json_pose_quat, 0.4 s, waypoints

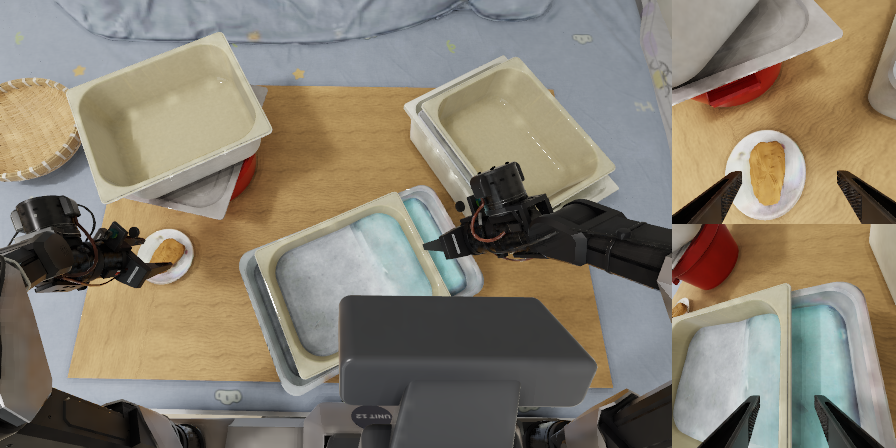R 322 -140 156, 10 45 -89, 39 -84 -38, 41. L 308 402 136, 28 -21 -94, -62 -78 -1, 69. Camera 178 52 763, 29 0 -96, -1 -100 0
{"right": {"position": [0.322, -0.140, 0.156], "rotation": [0.216, -0.955, -0.183, -0.092], "gripper": 0.041}, "left": {"position": [0.308, 0.402, 0.136], "rotation": [0.055, 0.928, -0.325, 0.171], "gripper": 0.069}}

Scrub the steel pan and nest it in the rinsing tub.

{"right": {"position": [0.320, -0.120, 0.110], "rotation": [0.212, -0.957, -0.173, -0.095], "gripper": 0.042}, "left": {"position": [0.322, 0.421, 0.070], "rotation": [0.051, 0.942, -0.282, 0.175], "gripper": 0.071}}
